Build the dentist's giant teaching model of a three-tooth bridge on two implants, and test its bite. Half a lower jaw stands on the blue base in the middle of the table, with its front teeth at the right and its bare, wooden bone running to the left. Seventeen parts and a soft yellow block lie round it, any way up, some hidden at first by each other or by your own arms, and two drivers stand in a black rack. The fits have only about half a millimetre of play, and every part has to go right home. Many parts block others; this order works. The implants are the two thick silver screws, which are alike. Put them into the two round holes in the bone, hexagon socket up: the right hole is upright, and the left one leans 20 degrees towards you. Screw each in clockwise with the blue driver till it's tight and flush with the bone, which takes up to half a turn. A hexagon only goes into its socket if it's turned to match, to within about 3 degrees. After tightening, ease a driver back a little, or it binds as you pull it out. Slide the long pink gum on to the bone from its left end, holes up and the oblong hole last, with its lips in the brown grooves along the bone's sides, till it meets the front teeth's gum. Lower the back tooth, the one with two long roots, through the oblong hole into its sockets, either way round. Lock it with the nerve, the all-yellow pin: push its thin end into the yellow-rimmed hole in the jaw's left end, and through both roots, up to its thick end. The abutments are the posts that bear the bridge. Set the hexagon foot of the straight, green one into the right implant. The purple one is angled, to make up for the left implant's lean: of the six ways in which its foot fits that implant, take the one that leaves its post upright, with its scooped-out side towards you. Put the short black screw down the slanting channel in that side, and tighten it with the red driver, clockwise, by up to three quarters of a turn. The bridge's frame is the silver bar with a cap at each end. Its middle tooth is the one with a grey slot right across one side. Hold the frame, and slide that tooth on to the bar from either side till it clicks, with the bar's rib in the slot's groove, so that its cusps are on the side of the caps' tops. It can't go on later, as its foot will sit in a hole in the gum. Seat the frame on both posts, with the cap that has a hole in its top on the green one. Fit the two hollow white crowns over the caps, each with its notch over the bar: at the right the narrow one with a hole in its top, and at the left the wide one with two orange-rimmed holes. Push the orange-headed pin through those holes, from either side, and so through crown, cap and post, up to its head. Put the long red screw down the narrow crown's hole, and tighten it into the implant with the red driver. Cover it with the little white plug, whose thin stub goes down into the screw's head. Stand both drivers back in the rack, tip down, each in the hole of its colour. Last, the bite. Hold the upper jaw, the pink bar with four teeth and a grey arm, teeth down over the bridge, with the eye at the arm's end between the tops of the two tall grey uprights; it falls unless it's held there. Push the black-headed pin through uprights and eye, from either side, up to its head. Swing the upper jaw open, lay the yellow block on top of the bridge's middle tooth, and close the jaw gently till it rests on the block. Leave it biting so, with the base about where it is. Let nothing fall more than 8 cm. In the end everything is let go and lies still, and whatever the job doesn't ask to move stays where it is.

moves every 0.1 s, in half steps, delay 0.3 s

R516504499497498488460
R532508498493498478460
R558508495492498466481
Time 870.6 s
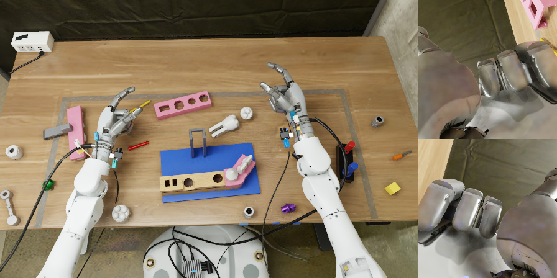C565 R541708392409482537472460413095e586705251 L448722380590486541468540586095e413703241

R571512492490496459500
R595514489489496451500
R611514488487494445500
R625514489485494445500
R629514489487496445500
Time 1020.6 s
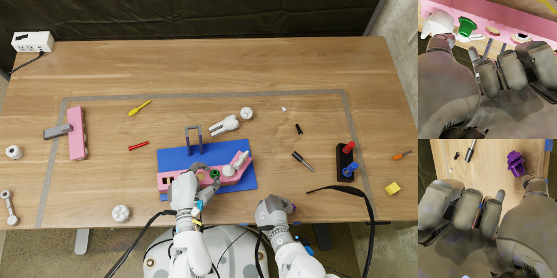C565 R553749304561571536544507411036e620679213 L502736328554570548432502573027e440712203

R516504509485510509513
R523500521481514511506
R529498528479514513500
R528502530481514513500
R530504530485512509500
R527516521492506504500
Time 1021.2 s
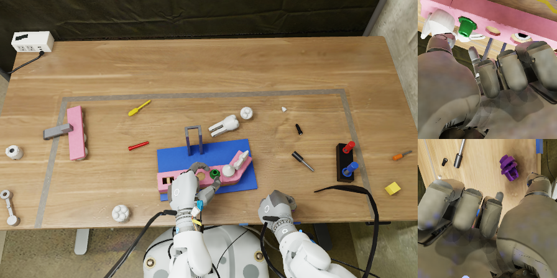C565 R555752304557579521537498407048e621678216 L502736328554569548432502573027e440712203

R523524515e494508492
R516528505e493510486
R512524501
R508514500
R502506496
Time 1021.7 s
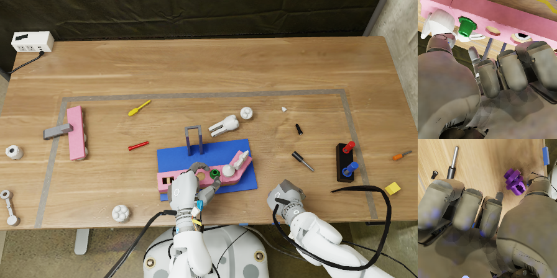C565 R561755308554584511532491406048e622677219 L502736328554569548432502573027e440712203

R500502498500500500460
R500502498500500500460
R500500498500500500476
R500500498500500500476
R500500498500500500476
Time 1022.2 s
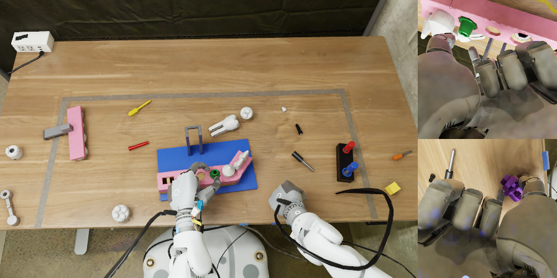C565 R562758309554584510531491405028e621677218 L502736328554569548432502573027e440712203

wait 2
R500496500
R500492500
R500482500
R500474500
R500462502
R502454502
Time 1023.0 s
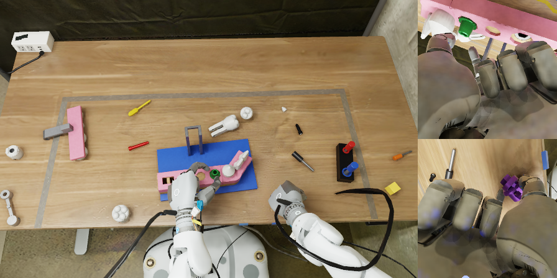C565 R562757308553584510531491405028e621677218 L502736328554569548432502573027e440712203

R502470502
R502490500e498502494
Re496506494
hold
hold
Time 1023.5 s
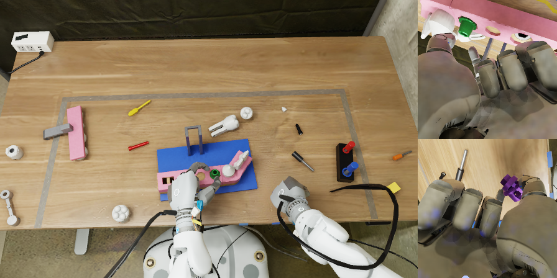C565 R562749309553584510532492405028e623674218 L502736328554569548432502573027e440712203

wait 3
R483486511499502512490 L492480496502504502500
R465472520499504524490 L486458491506508504500
R448452537500506532490 L478440495515520511500
R436442545500508536490 L476438497521530517500
R421428556502508540490 L464430504529536526500
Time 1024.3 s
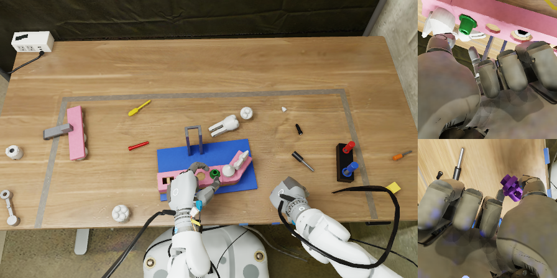C565 R560748309549587508531492405028e622675218 L502733328554570548433501574027e437711203

R413420561502508542490 L458420508533540528500
R406418563502508540490 L455418510535544528508
R406418565502508538490 L453418512535544528508
R403416563502506540490 L449422517534542530500
R405416563502506540490 L451422521536542530500
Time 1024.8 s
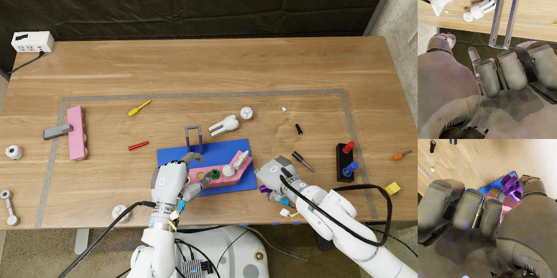C565 R543735318521598504527499404028e619682222 L497718327557569546456478587027e413705206

R405418561500506540490 L453428526536542530500
R403418559500506540490 L452436528536540532500
R405420555500506540490 L458440532536540530500
R407424551500506542490 L462444534534542530500
R422436544500506540490 L468450538535540528500
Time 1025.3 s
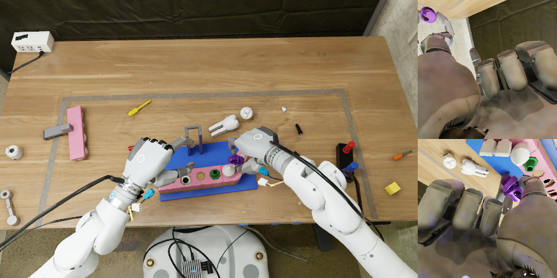C565 R518715333483599503518506402028e606695238 L488697329560568542505444583034e385680219

R432446536498506536490 L474452543537540528500e510500583
R450462527497504528490 L484462539533540524500e521512593
R461470520499502524490 L492462544531538522500
R479484511499502514490 L500470540527532517500
R492496502 L506474534523528513500
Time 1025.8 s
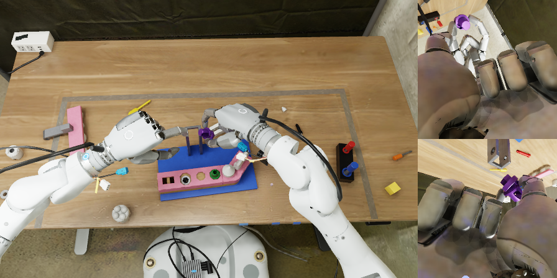C565 R499699344452588504510509401028e592704247 L482687334558571539549431553034e381670236

L516496529514516507500
L525512527
L517514513
L508506502
hold
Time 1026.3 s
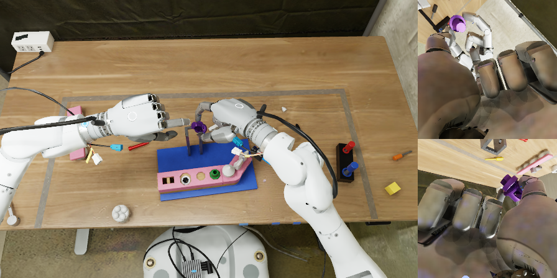C565 R495696346446584504508510401028e588706248 L483685341557572539568431526034e387671255

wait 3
L510508507500500502500
L517516511502502504500
L516514509
L514510507
L512512507
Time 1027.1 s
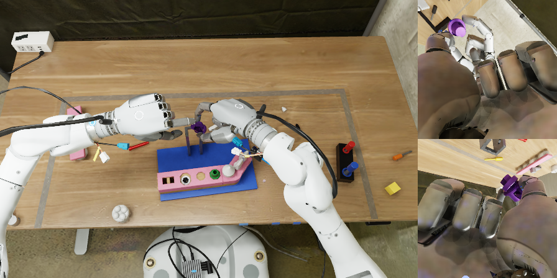C565 R495696346445584504508510401028e588706248 L485687343557572539568431526034e389672257

L512514507
L510512507
L506508504
L506508504
L508510506
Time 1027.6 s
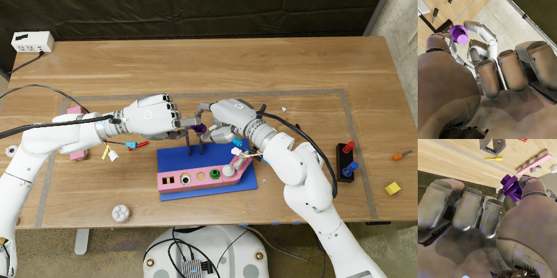C565 R495696346445584504508510401028e588706248 L489691345557572539569432525034e392674260

L508512506
L506506504
hold
L500500500500500500464
L498502500500500500464
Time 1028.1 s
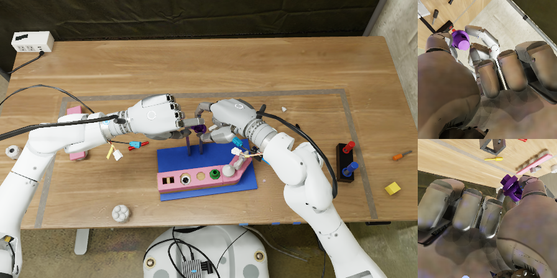C565 R495696346445584504508510401028e588706248 L491693346557572539569432525034e394675261

L498502500500500500487
L500502500500500500487
L500502500500500500487
hold
hold
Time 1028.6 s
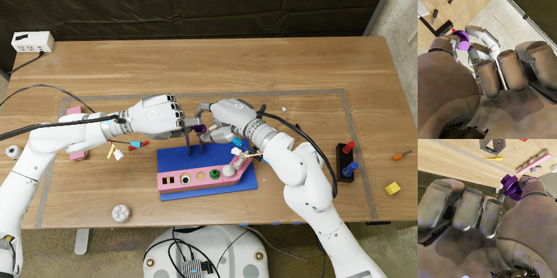C565 R495696346445584504508510401028e588706248 L491693346557572539569432524016e394675261

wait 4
R500500500500500500521
R500500500500500500521
R500500500500500500515
hold
R504494500
R508488500
R516474501
R522466501
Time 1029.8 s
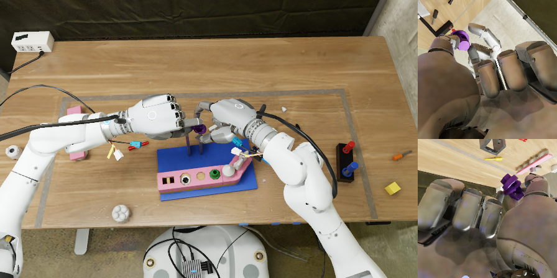C565 R495696346445584504508509401042e588705248 L491693346557572539569432525016e394675261

R528456501 L497514490503506510490
R530454502 L493528480505514522490
R526474505501496490500 L488538461506520532490
R520498509501492480500 L484544453510524537490
R523528517499490472500 L479566437512528545490
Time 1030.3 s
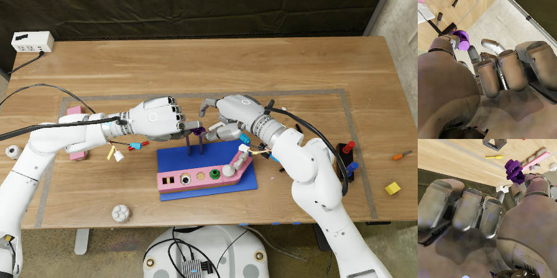C565 R499690345445584503508509401042e590704250 L490696344554575538573436522016e394675262

R527550517498488466500 L478582425511532549490
R535576522496490462500 L479594437512530545490
R535592524496492460500e536454534 L485600451510528541490e503482518
R531598520496496462500e530460530 L492590470506522532490e509482524
R529592518498498464500 L493578486505518526490
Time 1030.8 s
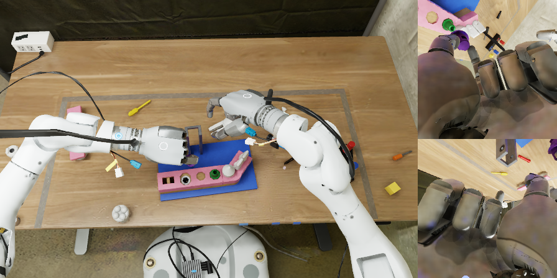C565 R504694347461592498517505402042e594698257 L486712332534587535593464501016e392669264

R521580511498498470500 L496556502503510512490
R516570509495500474500 L504540508
R512554507497502478500 L502522508
R506542504499500482500e501484522 L502506502e498486508
R500520502498500492500e505484516 Le496484506
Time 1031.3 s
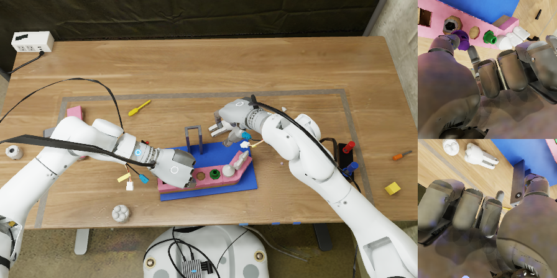C565 R512717352492600494521496402042e599691264 L482734325516592537598489483016e395668269

R502504504 L494500504
R500496504 L496498504
L498498504
L498498504
hold
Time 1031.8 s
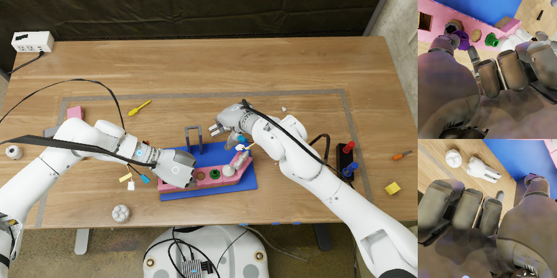C565 R514726352505600492519491402042e598689267 L483737326517592536598489483016e395667270

hold
L498504506498498500490
L498508508
L500508506496498500490
L502504502
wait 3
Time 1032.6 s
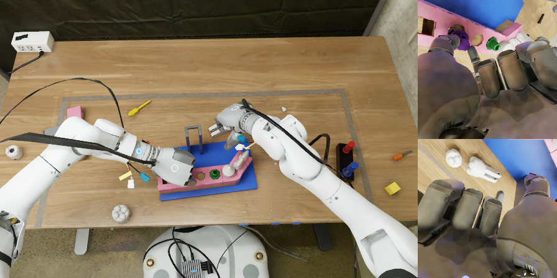C565 R514726353505600492519491402042e598689268 L482738327516592535598489484016e396667271

hold
hold
L500498498502502500490
L502498498
hold
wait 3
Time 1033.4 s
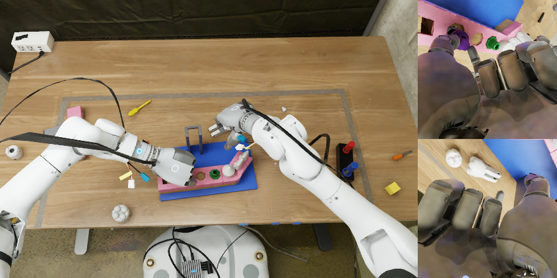C565 R514726353505600492519491402042e598689268 L482738327517592535598489483016e396667271

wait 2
L498504502500500498490
L498510504498500496490
L496512502
L496512502
L496510500
L496508500
L494508500
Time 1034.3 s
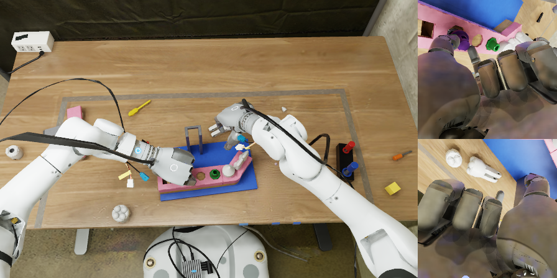C565 R514726353505600492519491402042e598689268 L482739328519592535598487483016e396667271

L492508500
L492508498
L492508498e494490500
L490508497e492490500
L488508497
L490508497
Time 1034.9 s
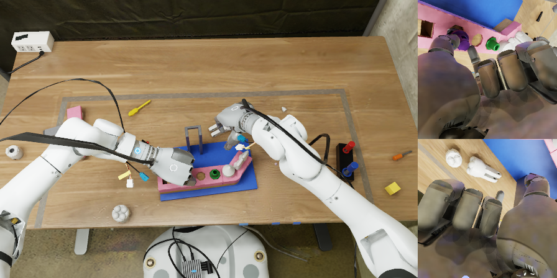C565 R514726353505600492519491402042e598689268 L482739328519592535597486483016e396667271

L492508500
L496508502498498506490
L496512504496498508490
L496510506493496510490
L498508504493496510490
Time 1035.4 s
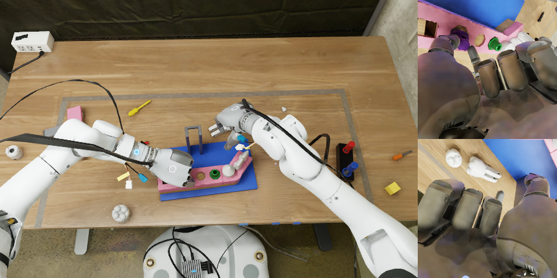C565 R514726353505600492519491402042e598689268 L482740327519592534598487483016e395666271

L498508504493496510490
L498506504491496510490
L498506504491496510490e513480523
L498506504493496510490e511476523
L496508504498500508490
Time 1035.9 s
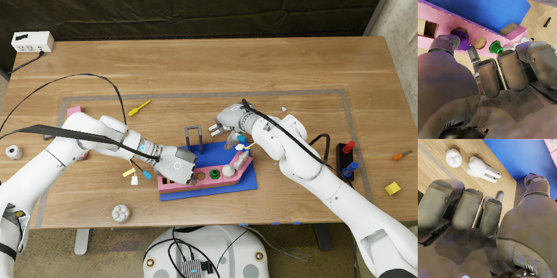C565 R514726353505600492519491402043e598689268 L482741328512595530599492486016e399666274

L496510504
L496508504
L496508502
L496506502
L496504502e496484506
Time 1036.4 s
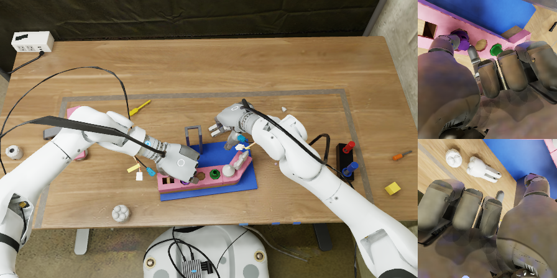C565 R514726353505600492519491402043e598689268 L483741329507596526599496488016e401663278

L496504502e496484506
L496504502
L496504502
L496504502
L500500500
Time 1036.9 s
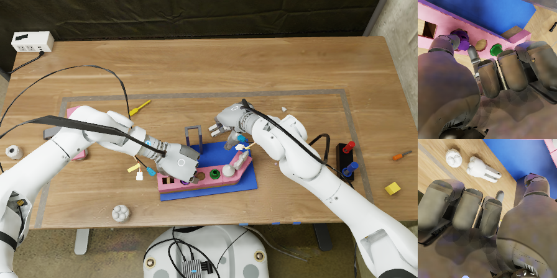C565 R514726353505600492519491402043e598689268 L483741329507596526599496488016e401661279

hold
hold
hold
hold
hold
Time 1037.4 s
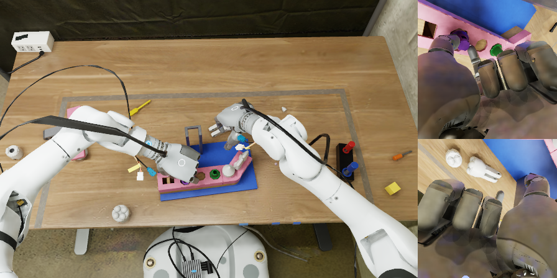C565 R514726353505600492519491402043e598689267 L483741329506596526599497488016e401661279

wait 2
R514496503504512502490 L500500500500500500517
R528492505508524506490 L500500500500500500517
R548492505509534511500 L500500500500500500511
R562492505509542513500
R582494506511550513500e525510449 L500496498
R592496507511554515500e523510447 L500492498e494482504
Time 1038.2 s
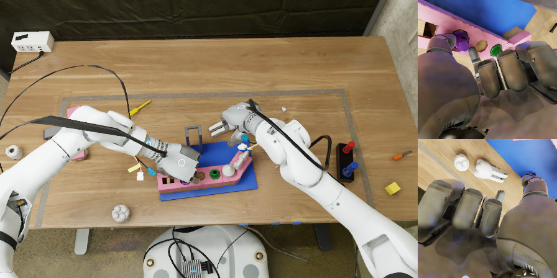C565 R516725354502600495511495401035e599690265 L483741329506596526599497488025e401661279

R606502508513556515500 L500484498e492478504
R610506508513556517500 L494480498
R610518508511556517500 L496470496
R610524512511556517500 L498462492
R607538516511558517500 L500472498
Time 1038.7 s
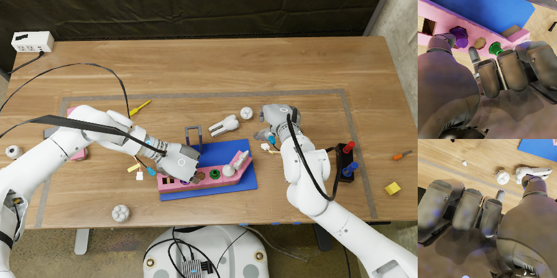C565 R541721359488599511460506409035e603694252 L483739328506596526599497488027e400658279

R605546518511558517500 L498488504
R589560519511556517500e400566467 L498498502e498484504
R581566520511556517500e373568471 Le498482504
R557578513509548519500
R545574512507542514500
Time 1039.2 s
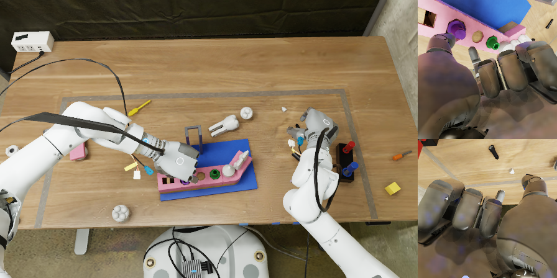C565 R570727364486594531419507442035e594703244 L482734327506596526599497488027e398656279

R519566513504524508500
R499556514500508504500e432512494 L502498498
R498530508e458506494
R502514496
R504502496
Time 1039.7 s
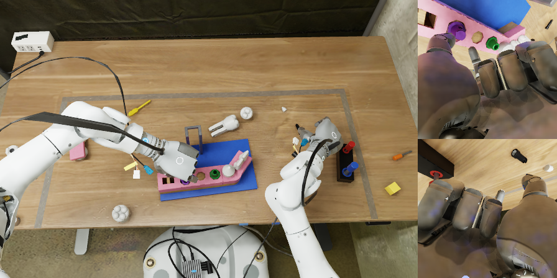C565 R581743369489590543404502471035e569713241 L482734327506596526599497488027e398654279

R502500498
hold
R500516504500504500500
R497532510500506502500
R489546513498506502500
R493546516500506502500
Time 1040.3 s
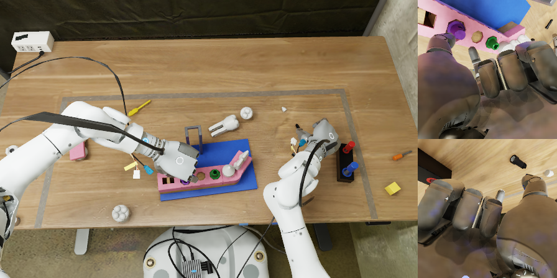C565 R581746370489590543404502473035e564714240 L482734327506596526599497488027e398654279

R491542516e463498510
R495538512e472498508
R500530508
R500524508
R500512506
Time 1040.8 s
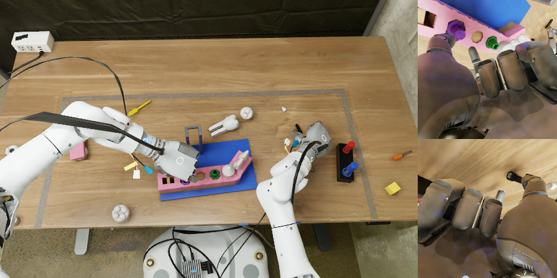C565 R580756373490590543403501476035e557714242 L482734327506596526599497488027e398654279

R498504502
R498500500500500500466
R498500500500500500466
R500500500500500500494
R500500500500500500494
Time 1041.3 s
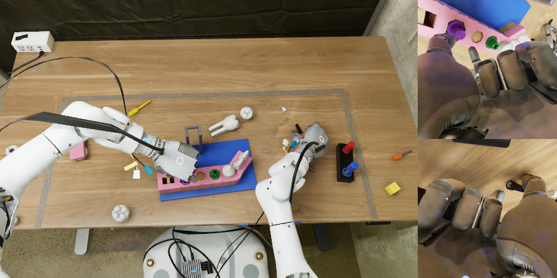C565 R580760374490590543403501476022e555713243 L482734327506596526599497488027e398654279

R500500500500500500494
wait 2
R498496500
R498492500
R498482502
R500474502
R500460502
